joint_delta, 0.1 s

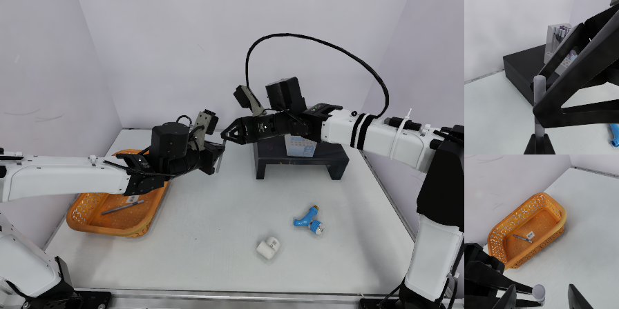R joints 43 108 96 -18 -25 17, 354 25 283, 28 85 -45, 74 -49 -46, 43. L joints -50 89 57 16 -9 -7, 333 48 249, 73 -62 -28, -63 -77 7, 7. Camera -169 10 668, 75 1 -66, 2 -100 1

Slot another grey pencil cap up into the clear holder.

R505496512517517499489 L500494500501500502493
